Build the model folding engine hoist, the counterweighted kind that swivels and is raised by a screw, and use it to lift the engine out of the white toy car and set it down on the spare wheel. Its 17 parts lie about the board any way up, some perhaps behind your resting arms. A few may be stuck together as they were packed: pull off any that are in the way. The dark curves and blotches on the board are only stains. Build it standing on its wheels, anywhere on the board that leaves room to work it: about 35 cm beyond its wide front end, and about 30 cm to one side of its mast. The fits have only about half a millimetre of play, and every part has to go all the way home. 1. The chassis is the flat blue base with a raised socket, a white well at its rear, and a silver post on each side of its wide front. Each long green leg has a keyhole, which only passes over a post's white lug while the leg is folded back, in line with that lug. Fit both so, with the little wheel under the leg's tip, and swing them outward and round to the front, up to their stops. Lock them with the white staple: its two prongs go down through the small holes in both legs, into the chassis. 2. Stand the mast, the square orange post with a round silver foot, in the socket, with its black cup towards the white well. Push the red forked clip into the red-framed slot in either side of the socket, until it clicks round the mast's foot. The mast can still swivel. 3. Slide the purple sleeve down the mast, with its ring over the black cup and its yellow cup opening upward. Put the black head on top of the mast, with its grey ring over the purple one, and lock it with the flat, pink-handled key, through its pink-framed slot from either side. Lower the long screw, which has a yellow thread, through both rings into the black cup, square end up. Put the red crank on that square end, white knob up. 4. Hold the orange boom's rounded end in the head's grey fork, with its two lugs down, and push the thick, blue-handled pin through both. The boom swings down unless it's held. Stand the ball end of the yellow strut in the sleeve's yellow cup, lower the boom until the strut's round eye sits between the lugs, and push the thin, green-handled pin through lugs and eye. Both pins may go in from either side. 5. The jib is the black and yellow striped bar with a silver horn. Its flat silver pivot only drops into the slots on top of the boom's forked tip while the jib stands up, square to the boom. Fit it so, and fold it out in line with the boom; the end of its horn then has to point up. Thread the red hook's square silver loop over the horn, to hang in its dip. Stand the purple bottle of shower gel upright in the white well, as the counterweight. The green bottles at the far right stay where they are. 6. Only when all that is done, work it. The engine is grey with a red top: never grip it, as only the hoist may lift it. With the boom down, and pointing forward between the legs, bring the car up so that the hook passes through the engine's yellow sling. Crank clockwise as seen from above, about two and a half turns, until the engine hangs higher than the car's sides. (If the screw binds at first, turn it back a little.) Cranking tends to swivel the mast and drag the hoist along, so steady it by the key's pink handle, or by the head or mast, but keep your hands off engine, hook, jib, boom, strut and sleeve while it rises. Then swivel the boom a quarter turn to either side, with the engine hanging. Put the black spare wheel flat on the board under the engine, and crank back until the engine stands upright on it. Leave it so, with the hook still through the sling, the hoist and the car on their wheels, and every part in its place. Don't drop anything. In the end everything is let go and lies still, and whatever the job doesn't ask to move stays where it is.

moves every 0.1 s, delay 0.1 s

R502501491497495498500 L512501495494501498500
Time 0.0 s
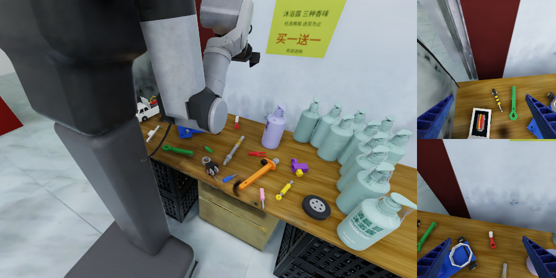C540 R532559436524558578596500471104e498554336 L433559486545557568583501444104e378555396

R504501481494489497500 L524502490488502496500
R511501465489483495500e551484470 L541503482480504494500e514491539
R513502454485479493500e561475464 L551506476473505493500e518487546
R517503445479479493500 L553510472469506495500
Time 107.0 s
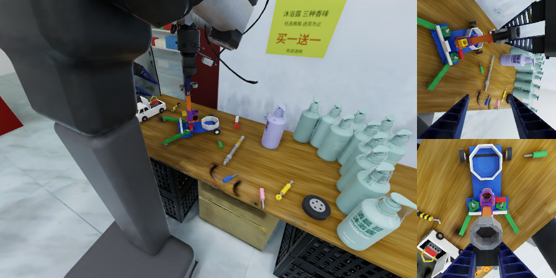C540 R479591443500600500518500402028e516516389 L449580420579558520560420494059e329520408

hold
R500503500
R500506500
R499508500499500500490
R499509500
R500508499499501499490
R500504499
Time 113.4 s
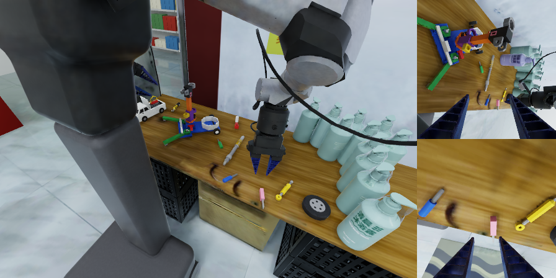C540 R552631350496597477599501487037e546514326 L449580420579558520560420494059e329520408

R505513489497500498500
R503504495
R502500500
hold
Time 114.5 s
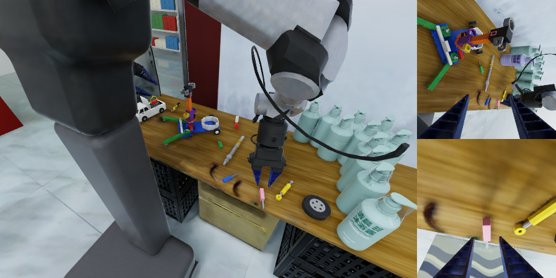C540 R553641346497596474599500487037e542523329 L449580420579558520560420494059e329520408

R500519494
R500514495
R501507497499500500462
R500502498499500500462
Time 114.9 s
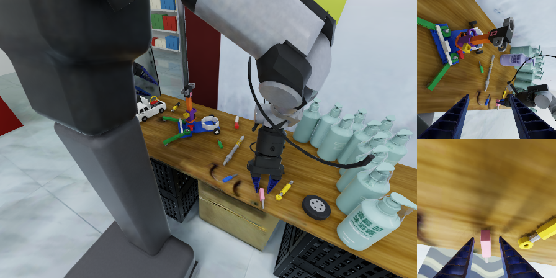C540 R553646344496596473599500487023e540526330 L449580420579558520560420494059e329520408

R501500499500500500477
R500500500500500500488
R500500501500500500488
R500500501500500500488
R500500500
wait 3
R500491501
R500482501
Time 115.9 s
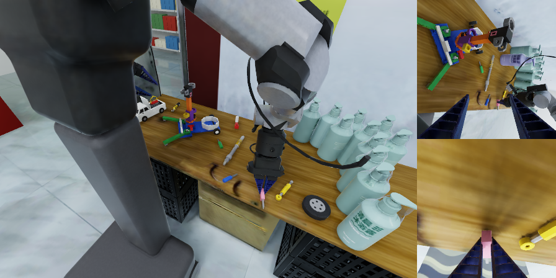C540 R553645344497596473599500486013e541526330 L449580420579558520560420494059e329520408

R493476513500509500490
R484475525501517500490
R476473543502525500490
R472471551501531500490
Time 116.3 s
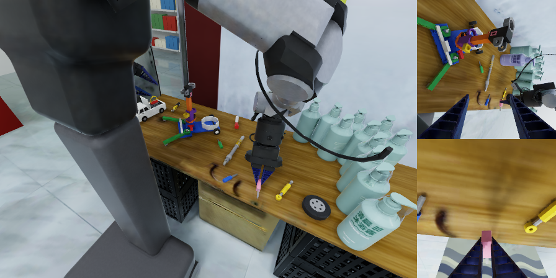C540 R545633355489596475590499457013e543522332 L449580420579558520560420494059e329520408

R470472557501533500490
R469473556501533500490
R470473555501533500490
R469472555502534500490e496506509
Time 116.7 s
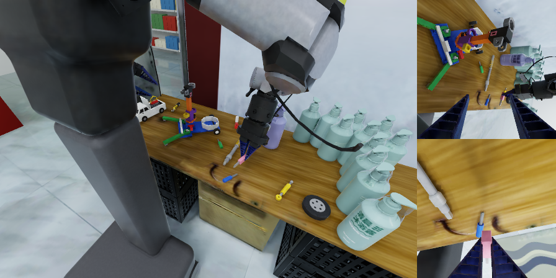C540 R534624374480596482562498422013e543522336 L449580420579558520560420494059e329520408

R469472555502534500490e495508508
R468473555502533501490
R469473554501533500490
R469471555501533500490
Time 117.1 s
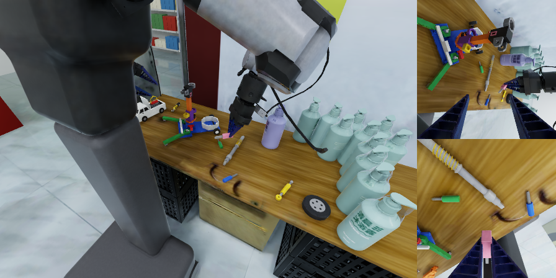C540 R519611398474597496508498400013e541524341 L449580420579558520560420494059e329520408

R469472553502532500490
R470472553502532500490
R469473552502530500490
R469474550502528500490e485513524
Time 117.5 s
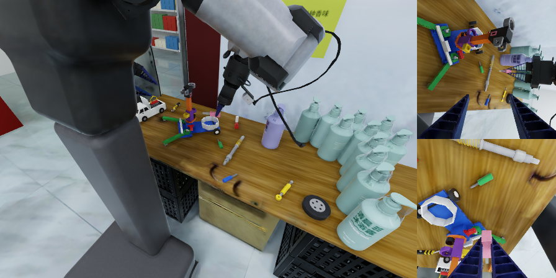C540 R508602417476597508466499406013e539526347 L449580420579558520560420494059e329520408

R472481538501520500490e484513522
R476486529501513501490
R487493517501506500490
R492497508
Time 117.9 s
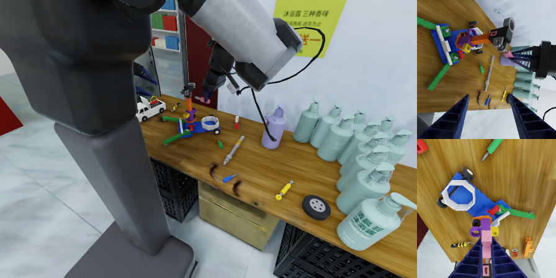C540 R499596429478596514446500416013e534530354 L449580420579558520560420494059e329520408

R496499502
R496499502
R498499502
hold
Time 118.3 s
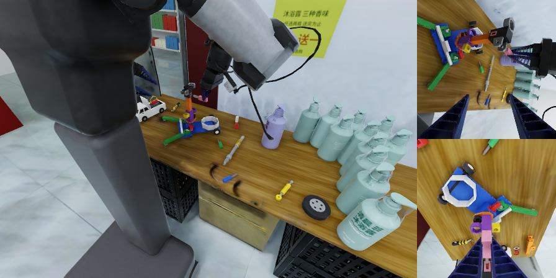C540 R497596430478597514446500416013e534530356 L449580420579558520560420494059e329520408

hold
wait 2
R498500501500500501508
R496500503
R496500504
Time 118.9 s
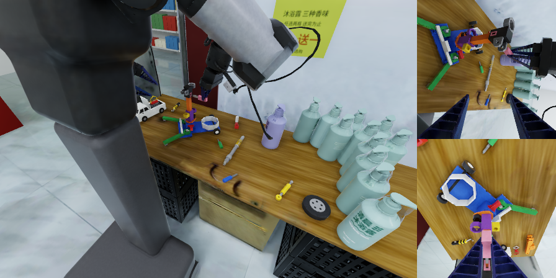C540 R497596430477596514446499416013e533530356 L449580420579558520560420494059e329520408

R496500503
R496500502
R496500503
R496500504
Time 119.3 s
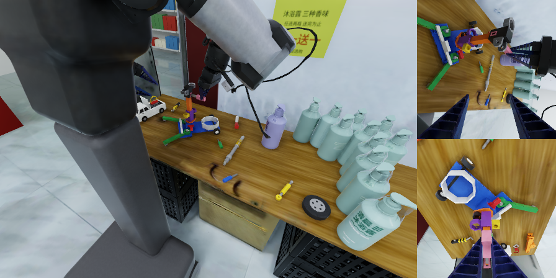C540 R495596432477596514446499416013e532530358 L449580420579558520560420494059e329520408

R495500503
R495500503
R495500504
R495500504
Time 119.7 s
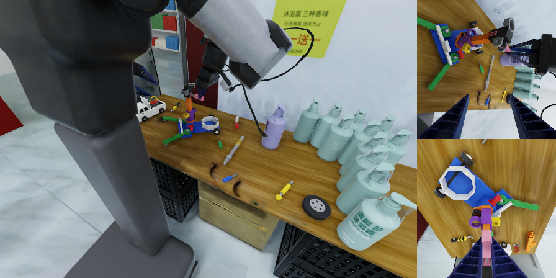C540 R493596433477596514446499416013e531531359 L449580420579558520560420494059e329520408

R494500503
R495500503
R495501504
R495501504
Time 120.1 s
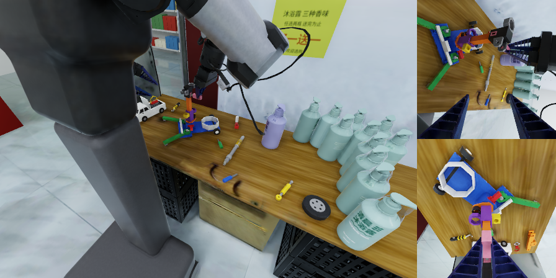C540 R491596435477596514446499416013e530531361 L449580420579558520560420494059e329520408

R494500504
R495500503
R495500503
R495500504
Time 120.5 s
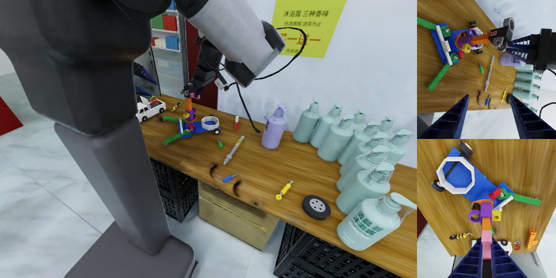C540 R488596436477596514446499416013e529531363 L449580420579558520560420494059e329520408

R496500503
R498500501
hold
hold
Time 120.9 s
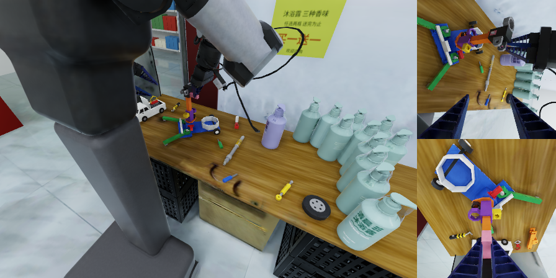C540 R487596437477596514446499416013e528531364 L449580420579558520560420494059e329520408

hold
R499500500500500501514
R499500500500500500510
R500500500500500500505
R500500500
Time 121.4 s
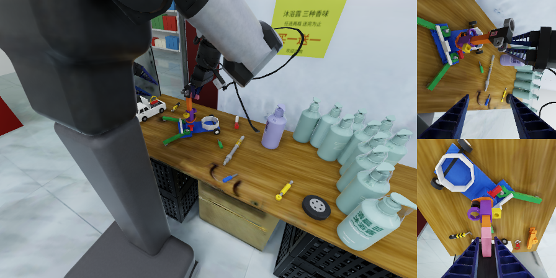C540 R487596437477596514446499416023e528531364 L449580420579558520560420494059e329520408

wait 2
R503489499
R506478497
R510475497501499499500
R511479496502498498500
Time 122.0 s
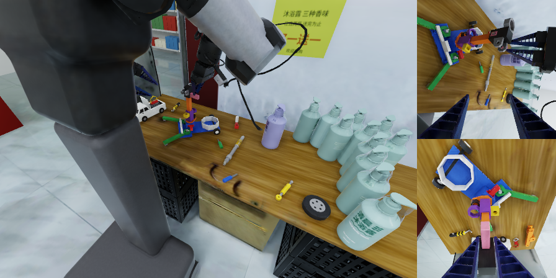C540 R489590435477596513447499415023e531530362 L449580420579558520560420494059e329520408

R521500491508491491500
R531518485513484484500
R535537474513479480500
R534545473513476478500
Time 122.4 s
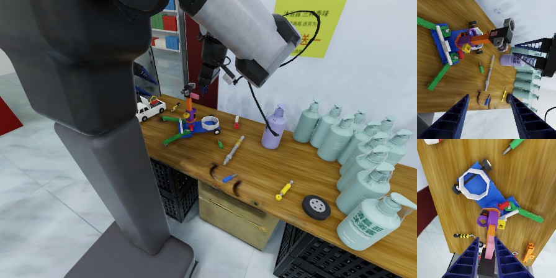C540 R504598430496596529473527408023e536529349 L449580420579558520560420494059e329520408

R532545464509474477508e504506453
R528541458505473477508e502503455
R524536454502473477509
R521532451499473477505
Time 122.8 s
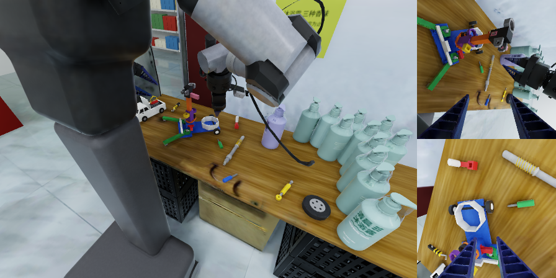C540 R516612417514591539516537408032e538529334 L449580420579558520560420494059e329520408

R513529447498473476506
R508528444499473476500
R497527440499474478500
R494525440499476478500e481505456
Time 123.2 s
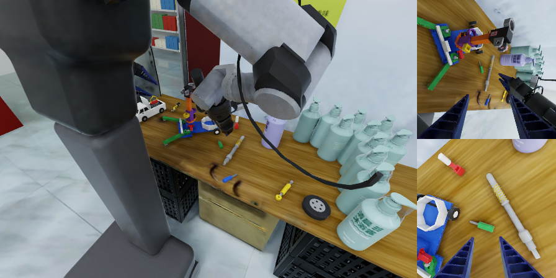C540 R521623394531581550566520427038e535529317 L449580420579558520560420494059e329520408

R489526443499477479500e476507458
R490528444498478480500
R496528462498484486500
R501527481498491491500
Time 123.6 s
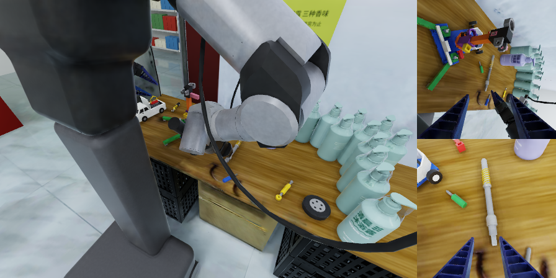C540 R519633377535573559585501448038e529531307 L449580420579558520560420494059e329520408

R503514495500496495500
R500506496
R501501499
hold
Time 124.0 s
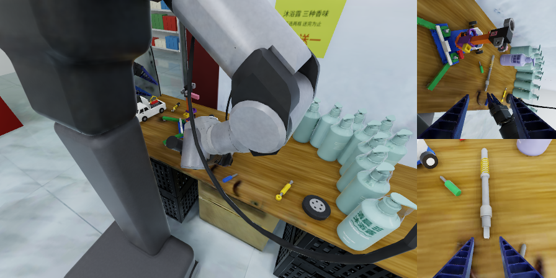C540 R519635377536572560586499450038e526533307 L449580420579558520560420494059e329520408

hold
R503507504
R505513509
R508517514
R511518517
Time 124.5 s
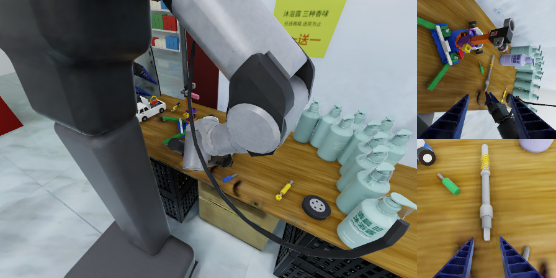C540 R520640379535572559587499450038e525535309 L449580420579558520560420494059e329520408

R510514514
R508510510
R504506505500500501462
R503501503500500501462
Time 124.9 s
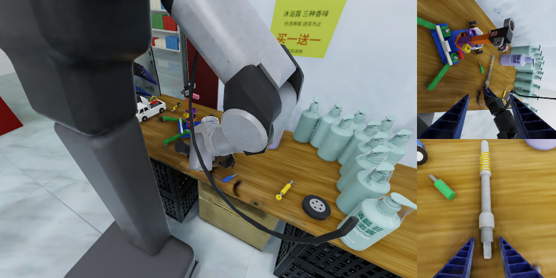C540 R523645383535573559587499450024e524538313 L449580420579558520560420494059e329520408

R502499502500500500476
R502499501500500499485
R501499501501500500485
R501499501501500500485
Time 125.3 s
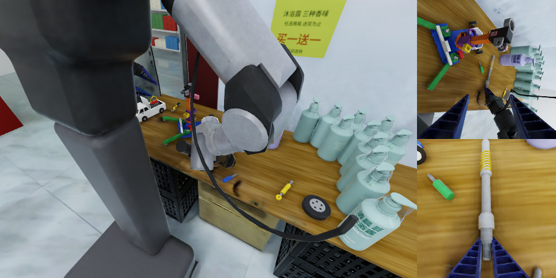C540 R523645384535572560587500450016e524538313 L449580420579558520560420494059e329520408

hold
hold
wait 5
R500492500
R500483500
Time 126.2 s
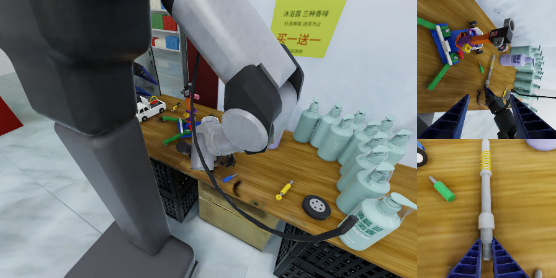C540 R524644384535572560587499450016e526537313 L449580420579558520560420494059e329520408

R495473507500505505490
R491468513500509511490
R486455526501516518490
R484446533501521522490
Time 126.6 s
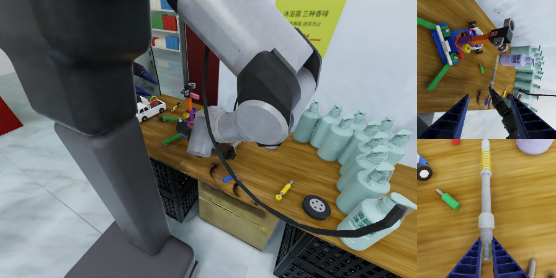C540 R522632386533579552577509437016e531531313 L449580420579558520560420494059e329520408

R479440540503522525490
R480440538502524526490e515487514
R482439539502523526490e512491515
R482439540503522525490
